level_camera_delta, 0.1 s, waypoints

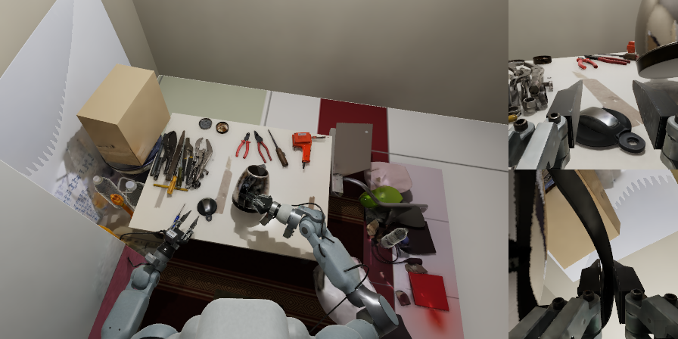R -37 1065 462, -89 2 45, -38 -55 -74, 9. L -238 1179 413, 55 -6 83, 83 0 -55, 41. Camera 1269, 1 88 47, 100 -1 0

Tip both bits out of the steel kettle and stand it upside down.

R498471524475519517491 L500500500501499499499
